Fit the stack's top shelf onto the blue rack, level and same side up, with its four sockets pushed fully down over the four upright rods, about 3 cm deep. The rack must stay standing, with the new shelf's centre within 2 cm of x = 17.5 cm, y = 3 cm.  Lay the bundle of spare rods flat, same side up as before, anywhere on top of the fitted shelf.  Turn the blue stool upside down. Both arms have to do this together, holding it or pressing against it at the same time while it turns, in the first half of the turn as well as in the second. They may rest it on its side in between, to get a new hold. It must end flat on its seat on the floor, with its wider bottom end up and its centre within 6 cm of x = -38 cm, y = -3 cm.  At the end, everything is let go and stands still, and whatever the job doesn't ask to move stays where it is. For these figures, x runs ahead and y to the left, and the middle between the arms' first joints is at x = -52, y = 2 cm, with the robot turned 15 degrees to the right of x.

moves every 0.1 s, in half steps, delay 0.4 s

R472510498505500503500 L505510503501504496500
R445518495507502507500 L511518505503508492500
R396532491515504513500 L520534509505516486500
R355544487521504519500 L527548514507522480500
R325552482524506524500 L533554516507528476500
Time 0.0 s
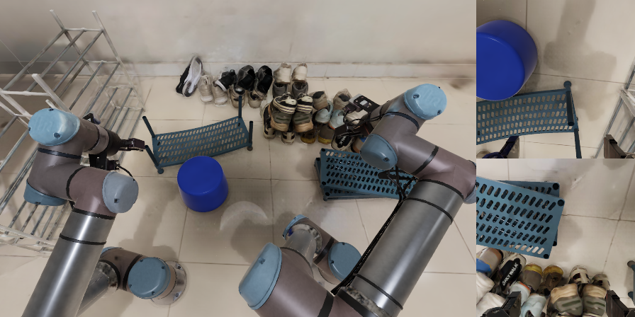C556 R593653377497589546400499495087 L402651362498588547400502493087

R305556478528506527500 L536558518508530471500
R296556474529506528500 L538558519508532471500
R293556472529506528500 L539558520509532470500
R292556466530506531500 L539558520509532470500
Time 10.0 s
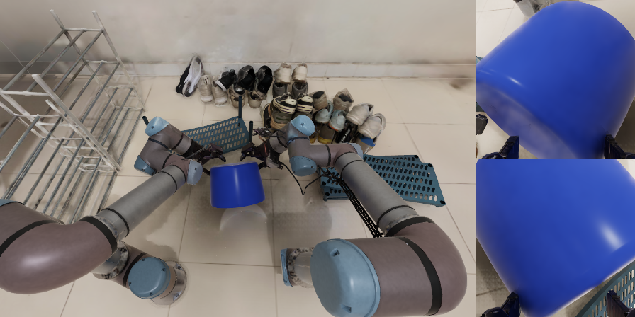C556 R505702379443582505419443514088 L474702373563577493426557465088

R560554501439470486500 L579546475439472482500
R566564497434468483500 L585558469434468479500
R568572494431468481500 L588568464431468476500
R563574490435470481500 L584570464437470475500
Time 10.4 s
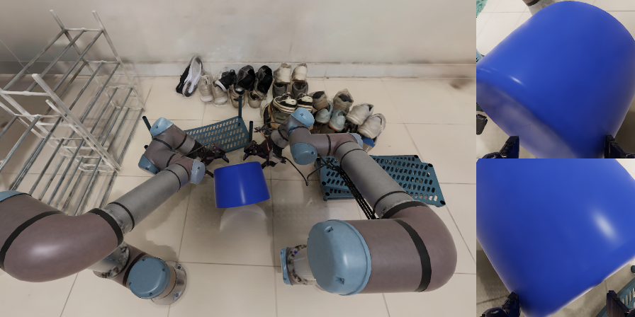C556 R508704379445583491417447516088 L478704372565575488430554453088

R556574486441472480500 L578572465443472477500
R545566485451476483500 L565564467453478480500
R535558485460480487500 L554556472463482484500
R519544487472486491500 L537542479476488488500
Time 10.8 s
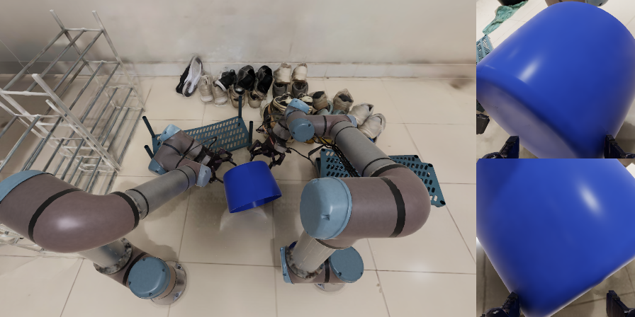C556 R517712380455581462411459518088 L488711369573564478441544432088

R508532489482492495500 L525530486486494492500
R501520491490496498500 L516518491493498495500
R496510492 L511510495
R495504494 L507504497
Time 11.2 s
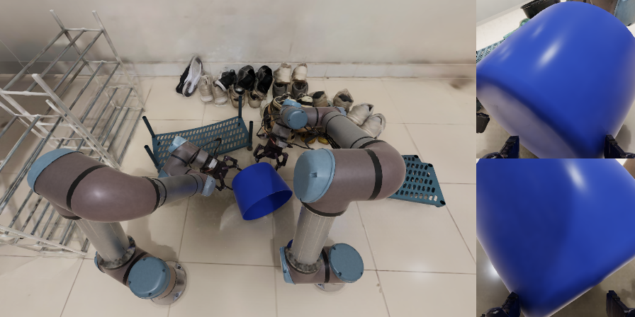C556 R523720379466574442406470516088 L496720365581553474453532418088

R492502494 L504500498
R492500494 L504498498
R492500494 L503498500
R492500494 L503498500
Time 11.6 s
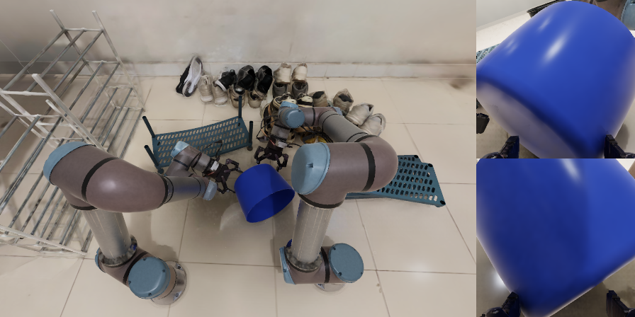C556 R525724379470572437405473515088 L498723364582550473455529416088

R492500494 L503498500
R495500497 L501498498
R497500498 L500500497
R502502501 L495504497500498500500
R508504503 L489506495
R515488513 L478494497
R523474523 L468482497
R524466524 L465474498
R523462523 L465468498
R535458530508496506500 L457464495513500506500
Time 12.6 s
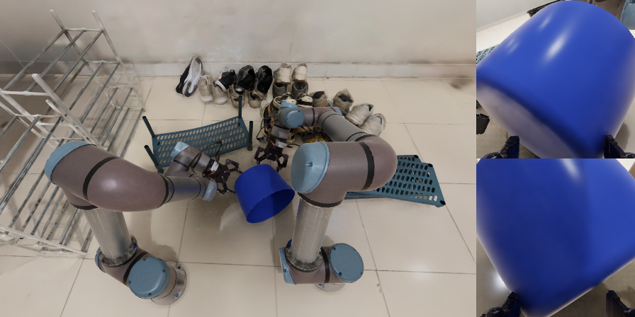C556 R525724378470571436405473515088 L497723364583550474455529416088

R549454534516492511500 L448460491525502513500
R575444540531484522500 L436450477546506525500
R597434543543478530500 L426440463564508537500
R606432530551474536500 L431436445576510546500
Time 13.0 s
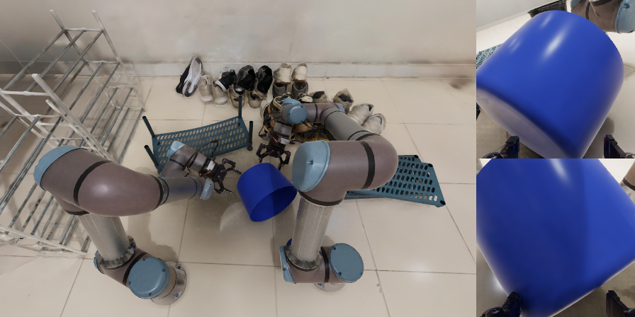C556 R528721381469571436405472515088 L493721364583550474456529415088

R611434516554472538500 L442434430582512550500
R604442495556470539500 L460438418585512550500
R595448479554470538500 L476444412583512548500
R581458461554472538500 L494452408582510547500
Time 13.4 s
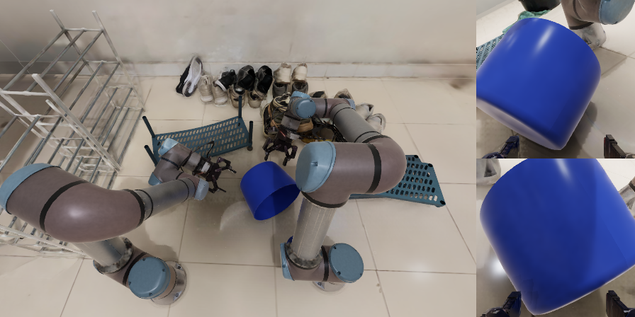C556 R536714386467575443407464507088 L487715362577561482451538422088

R570466449552472537500 L507458407578510545500
R556474441549474534500 L519466413576510541500
R545482436546476532500 L527472419571508538500
R534488431544478531500 L534480426568508535500
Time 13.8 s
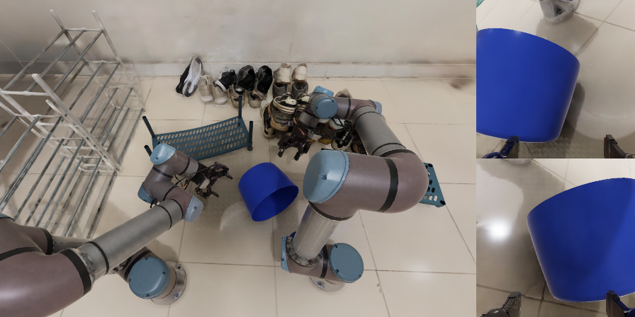C556 R549707386460581456414450486088 L482707352561579502437550441088

R526492428543478530500 L541486431565508533500
R516498421544478531500 L551494433568510535500
R511502415546476532500 L561498433572512536500
R499510404548474536500 L572508438577512539500
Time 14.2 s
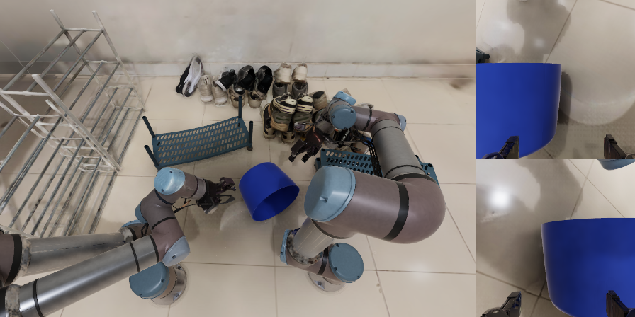C556 R556704380453582468425443466088 L483703341546585525425552460088

R489514397550474537500 L585514442582514540500
R474522394551472538500 L593526455583516541500
R462528393554472538500 L598538464585516542500
R458528410548476533500 L587542478574514537500
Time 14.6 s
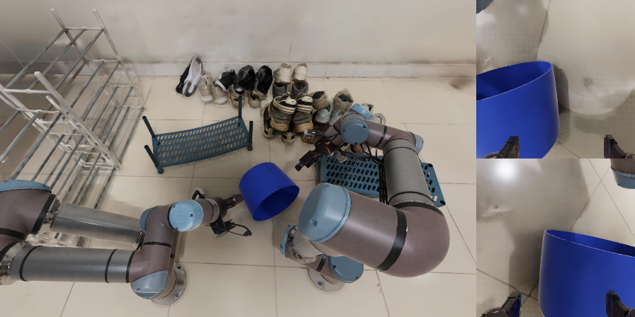C556 R559703371445580478437442448088 L489704332532582547415547476088

R458528424541480529500 L574544488563512532500
R467520450528486519500 L552534495543510523500
R477514470518492513500 L533522499527506514500
R487508484510496507500 L517512500514504508500
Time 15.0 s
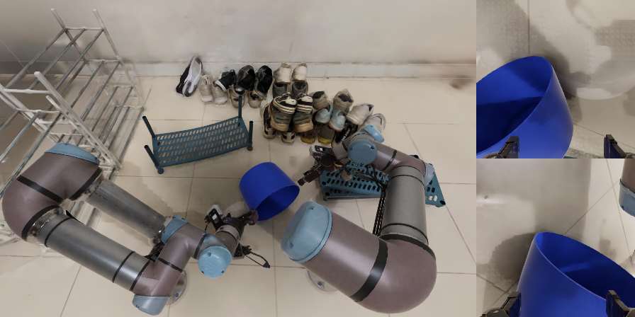C556 R557705358435575487453446430088 L499707327521567571406535495088

R493504493505498503500 L510506500506502502500
R495502497 L506502499
L504500498
hold
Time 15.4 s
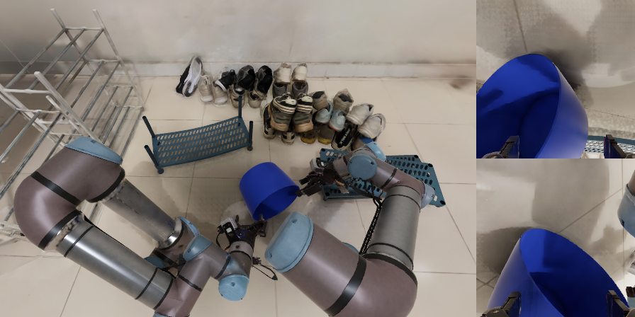C556 R553708351429570492463452420088 L506711326518553583403524505088

hold
hold
R517488507502502504500 L508496499
R536476515505502506500 L514494498
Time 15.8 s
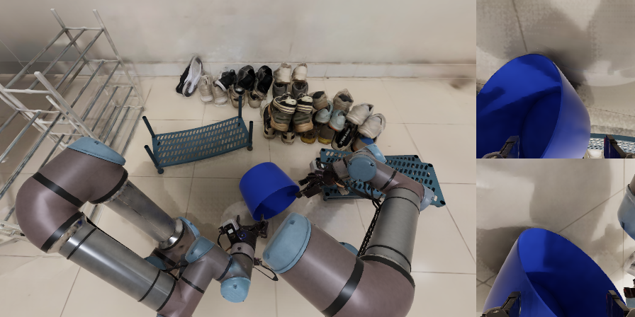C556 R552708350428569492464453419088 L506712326518552584403523506088

R545478519512506514500 L531480505503500500500
R549484520521510522500 L545466512506500499500
R537506514522510520500 L543486515
R521526508519508518500 L539510515
R510528502514506512500 L526520511
R504522501507504507500 L516520509
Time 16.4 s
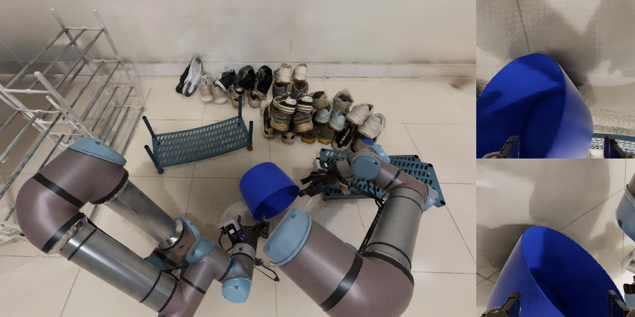C556 R555706351426567495464454419088 L508711326518551584403524506088

R503514500 L508514506
R502508501 L502508504
R502504501 L500504503
hold
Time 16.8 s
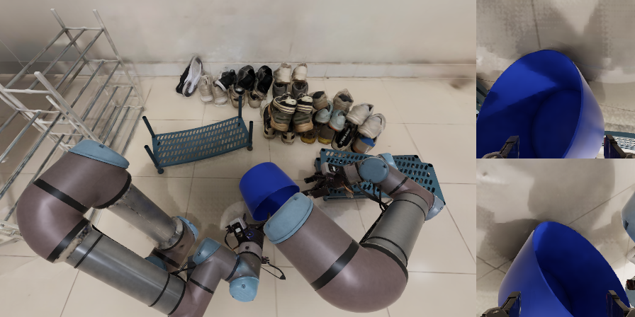C556 R558708352421561503465458416088 L513710327518550585403524507088

hold
hold
hold
R494512501 L499514509
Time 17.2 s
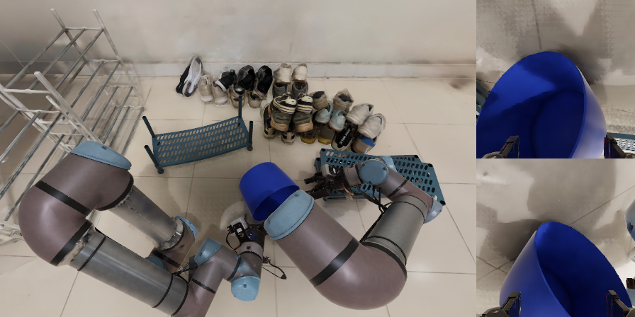C556 R559709352420560504464459416088 L514711328518550585403524507088

R487526501 L501524516
R477546501 L505544528
R466562500 L508558537
R461560497 L514556539
R457554495 L517550539
R462538491 L520536531
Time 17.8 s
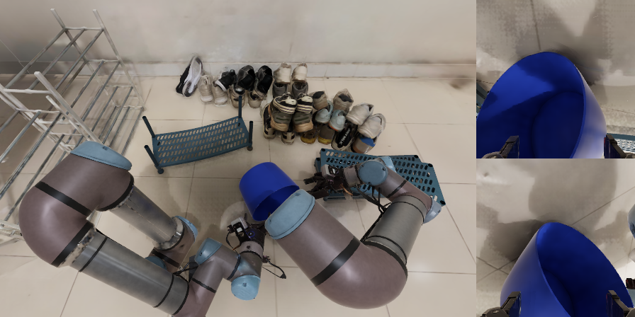C556 R558711353420560504464459416088 L514713328518550585403524507088

R468526490 L520524524
R477516491 L516514516
R483508493 L514506512
R489504495 L510502507
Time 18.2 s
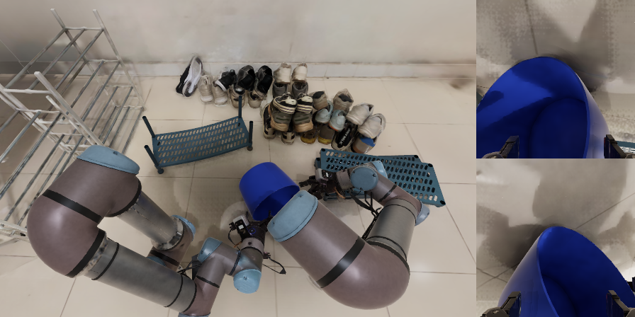C556 R554718352420560504464459416088 L515719333518550585403524507088

R492502497 L508500503
R496500499 L504498501
hold
hold
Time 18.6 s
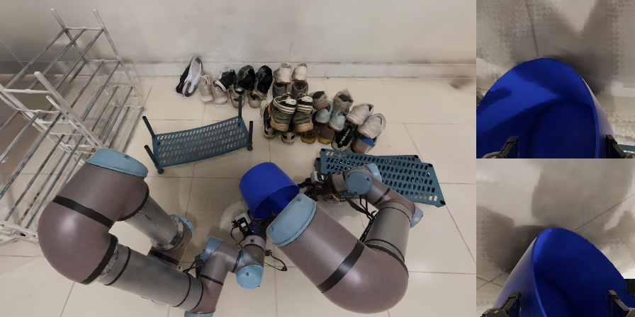C556 R551720351420560504464458416088 L517722335518550585403524507088

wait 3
R497494498 L504492501
R495488497 L506488502
R491476489492502497500 L499476494493502495500
R485466482487502494500 L494466488487504491500
R473454469475504487500 L480452476474506484500
R465446456464506482500 L470444467465508480500
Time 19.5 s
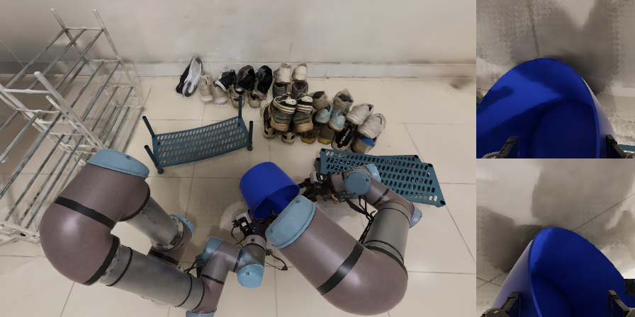C556 R550720351420560504464459416088 L517722336518550585403523507088

R451438441448510476500 L453436455450512474500
R440432432437512471500 L442432447439514469500
R434436430431514469500 L435436447432516467500
R432440430429514470500 L433440449431516466500
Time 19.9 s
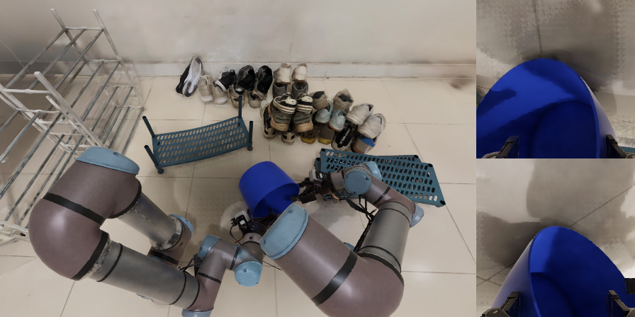C556 R549716350422563503462456419088 L516718335520554582404527507088

R439452438435514471500 L439450455437516471500
R445462447441512476500 L447460461445514474500
R457474457454510482500 L460470470458512480500
R467482470466506486500 L472478478467508484500
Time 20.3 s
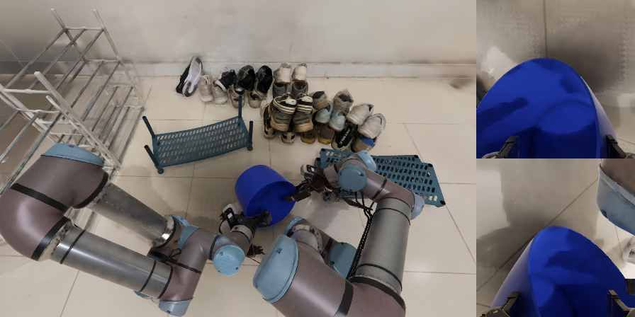C556 R543709344429570491453443433088 L510711329531568566408538503088

R478488480479504492500 L485484487480506491500
R486492485488502496500 L493488493487502494500
R492496490494500498500 L498492496493502495500
R495498494 L501492498
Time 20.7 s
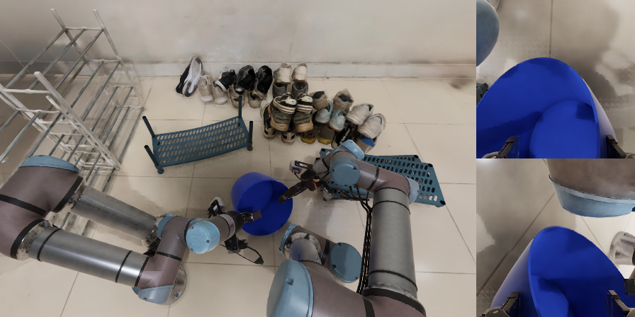C556 R536704337436573477443434451088 L503707324541578546412548498088

R496498495 L504492498
R496498495 L504492498
R496498495 L504494498
R496498495 L504494498
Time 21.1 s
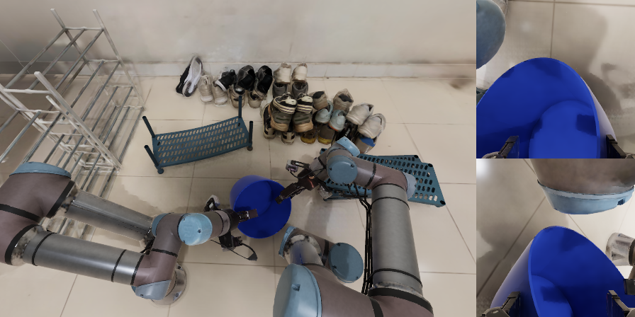C556 R535703336438573473440433456088 L501706323544580540413550496088

R495498494496500499500 L501494498
R493498493493502500500 L500492497495500497500
R486496488487502498500 L492492494489502495500
R481494485481504496500 L487490491484504491500
R473494479471506492500 L478488487474506489500
R467492474465508488500 L473488483466508486500
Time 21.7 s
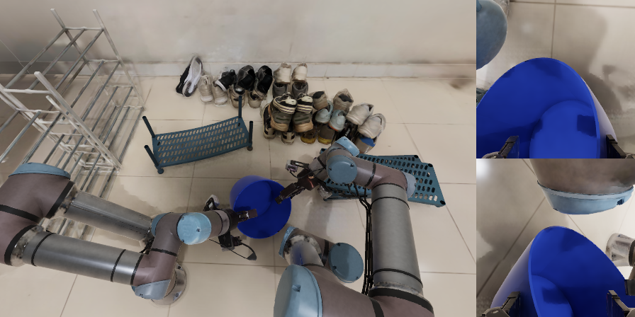C556 R535703336438574472440433456088 L501705323545580540414550496088

R459494469456508486500 L465490480458510483500
R454496468451510486500 L459490479452510481500
R451500466447510485500 L456492476451512480500
R449504464445512484500 L454496478448512481500
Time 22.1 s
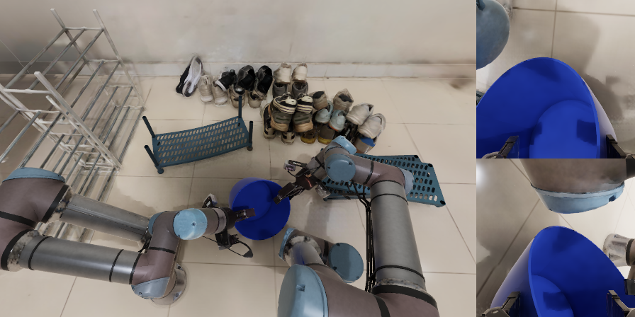C556 R533702334439573468438431462088 L499705322547582534415552494088

R448508466443512484500 L454500478445512481500
R449514469443512484500 L453506480445512481500
R450520470443512484500 L455510481445512481500
R449524472443512484500 L455512481445512481500
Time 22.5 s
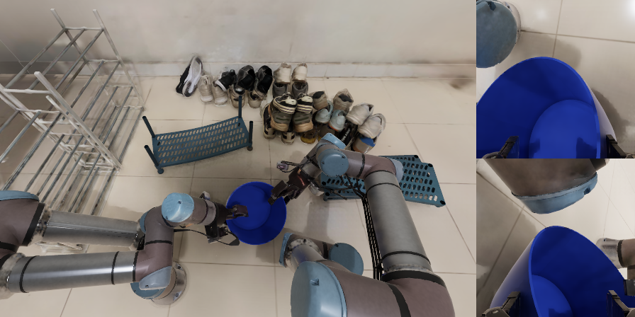C556 R528702331442569457433430478088 L494705320553584516417555486088

R455530473448510488500 L460518484448512483500
R460534477452510488500 L463522486453510484500
R467534481461508492500 L471524489460508487500
R473534486467508494500 L477524491468506490500
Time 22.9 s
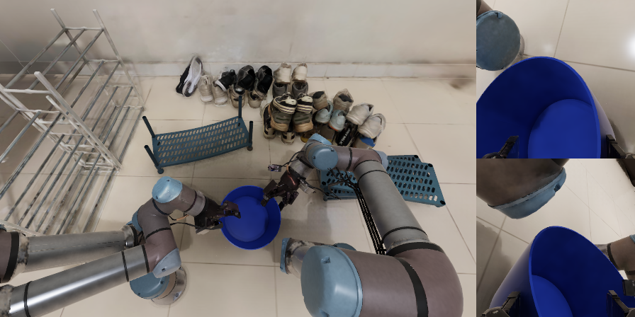C556 R522704327444561444427431498088 L487707317558581494420555478088

R481528489478504497500 L486518495479504492500
R487522494487504498500 L492514497486502495500
R492514497493502500500 L497508500492502497500
R494508498 L500504500
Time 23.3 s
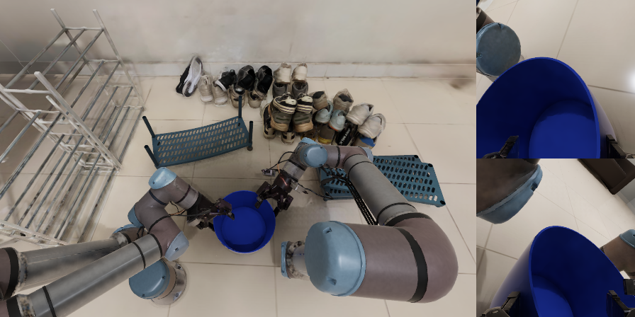C556 R517708324444552435424436514088 L482710315562575475422555470088

R496504499
R497502498
hold
L503498500
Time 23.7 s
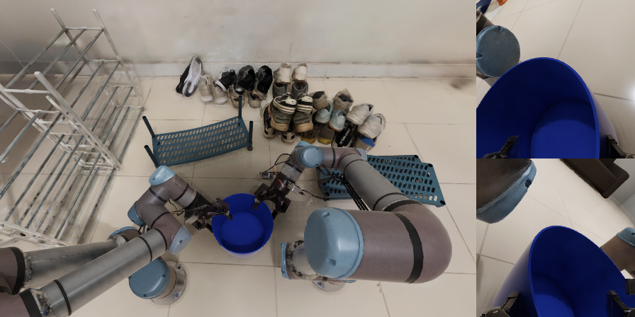C556 R516711323444548432424439520088 L481712314563572469422554467088

L503496500
L503496500
R500500500 L500498500
R502502501 L497500500
R508502503 L490502500500498500500
R514502505 L486506500
R525486513 L472488502
R536470522 L462468505
R537462524 L461456507
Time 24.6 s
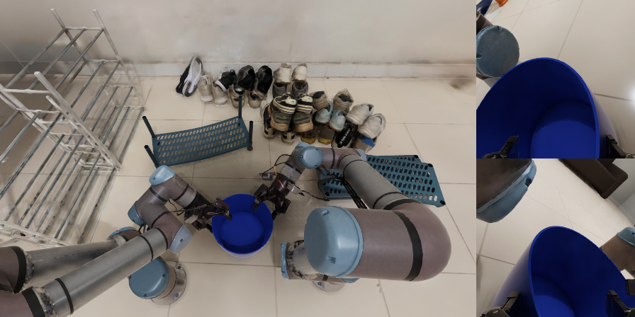C556 R516711323444547432424438520088 L480713315563571469422554467088

R534460524 L464450509
R554472523506496499500 L491452516504506498500
R577482522510492500500 L516454526508514499500
R623490527522484500492 L555452543517528497492
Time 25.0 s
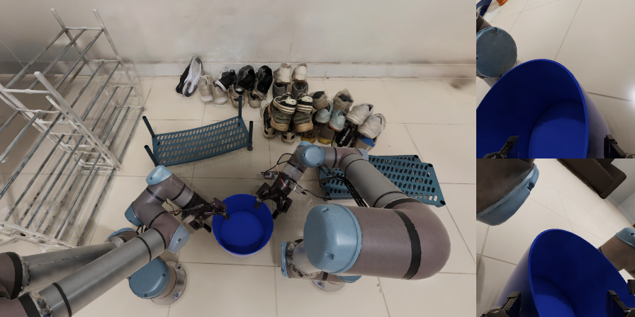C556 R518710324443547432424438521088 L477712315563571469422553466088

R664496531530478502492 L584448558524538497492
R693498535535472502487 L604448571529546496487
R713498537539470503487 L617450577532552496487
R722496538540468501484 L622454580534554497488
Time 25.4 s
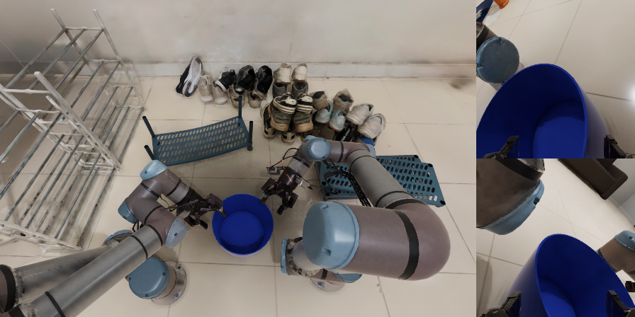C556 R524707327444548432424438519088 L476706317562572469422554469088

R728494540542468503489 L625460583534556497489
R731494540542468503486 L627466584536556498488
R731492540542468503489 L627472584536556498489
R731492540542466503486 L627478584536556498488
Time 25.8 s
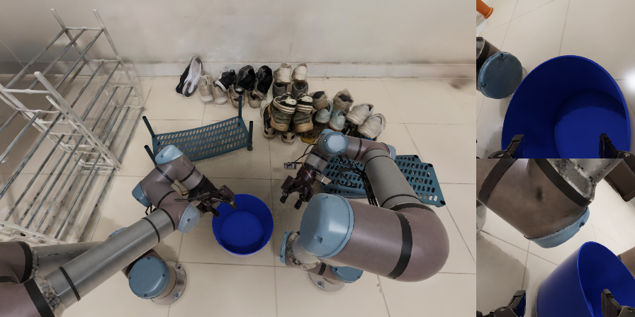C556 R545706332450556434424435502078 L487700325558575466419558489077

R731490540542466503490 L627484584534556497490
R731490540542466503487 L627490584534556497489
R731490540542466503489 L628496585534556497489
R732490538542468503486 L628502585534556497489
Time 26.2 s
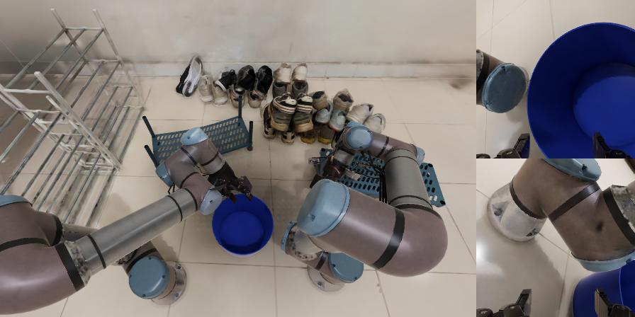C556 R572706337457567439426436481067 L502696335550579465420558517067

R732492538542468503490 L628506585537556496490
R732492538542468503486 L628510582537556496488
R732494538540468501489 L628514582537556496490
R731496540540466501487 L627518584534556497488
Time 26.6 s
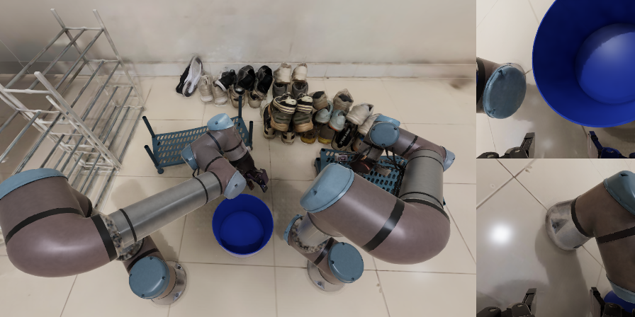C556 R600705342464577447431440460057 L517694345543584466428555543056

R731496540540466501490 L628522585534556497489
R731498540542466503489 L628526585534556497492
R731500540542466503493 L628530585534556497493
R731504540542468503495 L627532584536556498500
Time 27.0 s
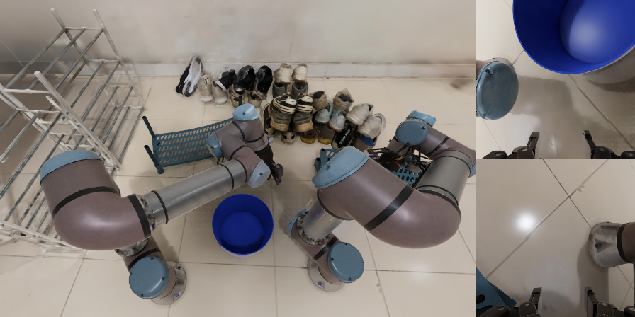C556 R627704347469585457438448441047 L532695356537588470442547566046

R728508540542468503500 L627536584536556498500
R728510540542468503500 L627538584536556498500
R728514540542468503500 L627540584536556498500
R728518540542468503500 L627542584534556497500
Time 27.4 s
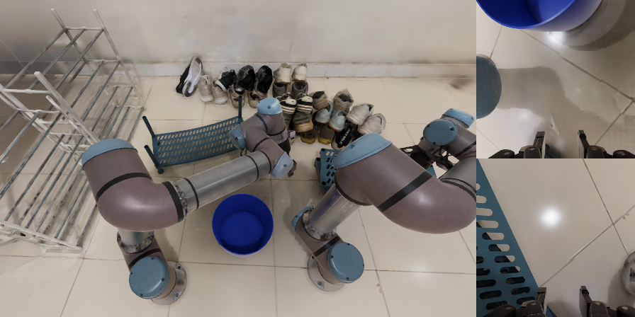C556 R655704353473591469449459425037 L547698366532591475460537584036

R728522540542468503500 L627544584534554497500
R727526542542468503500 L627546584534554497500
R727530542542468503500 L627548584534554497500
R696528534538472502500 L610544572531548497500
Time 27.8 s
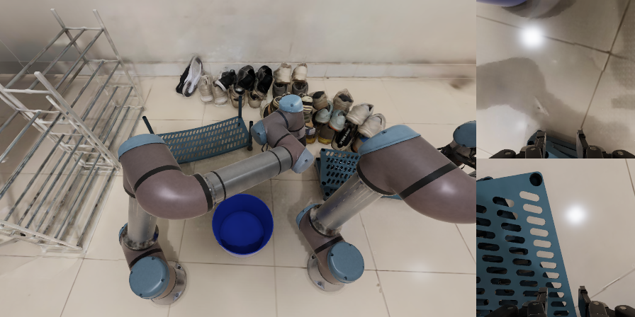C556 R682706358475595482460473412035 L562702376527594482481524595035

R665526530530476502500 L594538561526540498500
R612518517522484500500 L565526540518528498500
R570512512514490500500 L542516524510518500500
R538506505507494500500 L524510512506510499500
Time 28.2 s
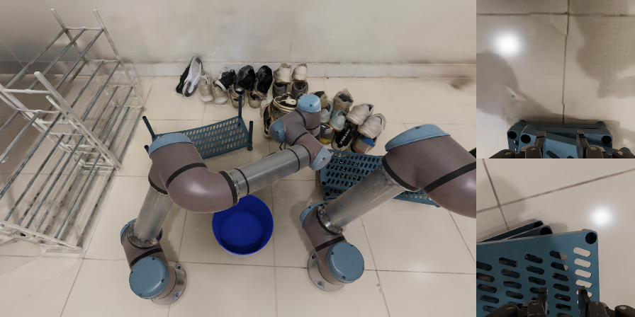C556 R709709363475597496473489405035 L577708387526596490504510599035

R520504502 L512504504
R510502500 L506504502
R504500501 L504502501
hold
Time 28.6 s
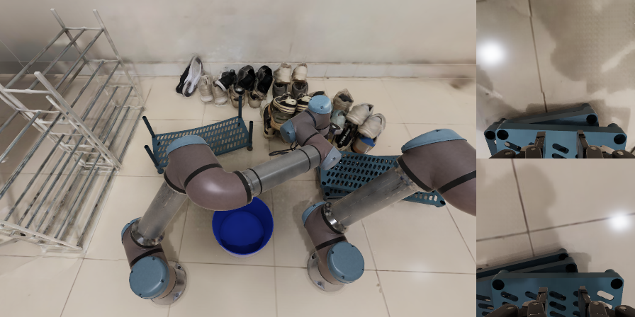C556 R725711366475597504480499402035 L586711393525597495517501598035

hold
hold
R503512500 L504512498
R503524500 L502526497
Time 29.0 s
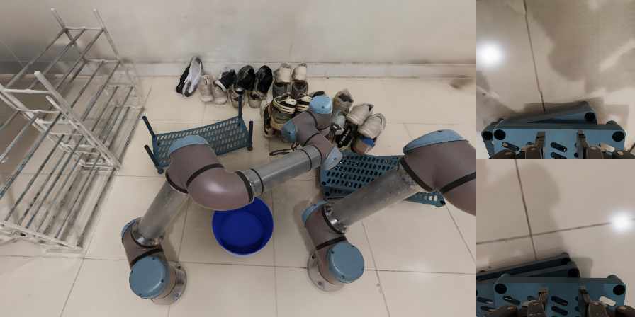C556 R726712366474597505481500402035 L587712393525597495519500598035

R503546500 L503548495
R503566500 L503568492
R503580500 L505580493
R502588501 L506588492499498502500
R497584500 L507586493
R494580501 L510580492
R489564502 L512564494
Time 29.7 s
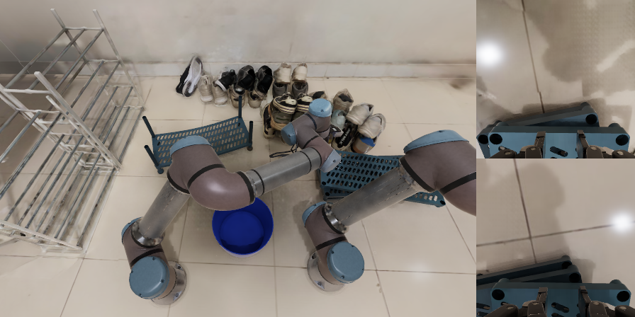C556 R727716366475597505481500402035 L588716393526597495519500598035

R486550502 L515550493
R482532505 L516534494
R481520503 L517522493
R481512503 L516512494
